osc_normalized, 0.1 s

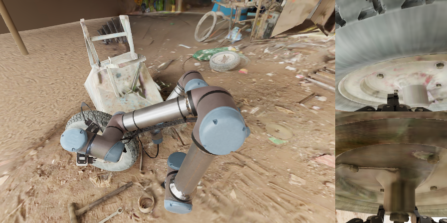R 411 417 212, 53 84 -13, 9 10 99, 37. L 361 526 281, 63 -29 -72, -77 -36 -53, 1. Camera -299 685 874, 55 -59 -59, -74 -68 -1

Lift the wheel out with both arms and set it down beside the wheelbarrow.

[0.000, -0.001, -0.015, -0.010, 0.002, 0.002, 1.00, 0.001, 0.001, -0.015, 0.000, 0.000, 0.000, 0.99]
